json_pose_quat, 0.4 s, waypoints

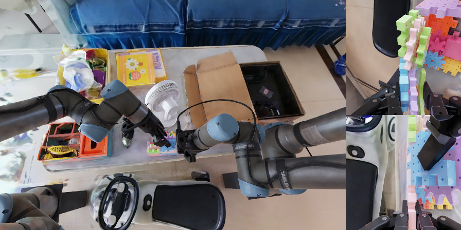R 159 -123 99, 0 29 -96, 100 -2 0, 12. L 192 -58 143, -41 -54 -74, 88 -1 -48, 35. Camera 33 -14 827, 37 -11 -92, -11 -99 7
{"right": {"position": [0.159, -0.123, 0.099], "rotation": [0.104, -0.707, -0.691, -0.105], "gripper": 0.012}, "left": {"position": [0.192, -0.058, 0.143], "rotation": [0.022, 0.611, 0.703, -0.363], "gripper": 0.035}}

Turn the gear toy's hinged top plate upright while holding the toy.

{"right": {"position": [0.159, -0.123, 0.098], "rotation": [0.102, -0.710, -0.688, -0.107], "gripper": 0.000}, "left": {"position": [0.183, -0.058, 0.150], "rotation": [0.106, 0.653, 0.693, -0.288], "gripper": 0.000}}
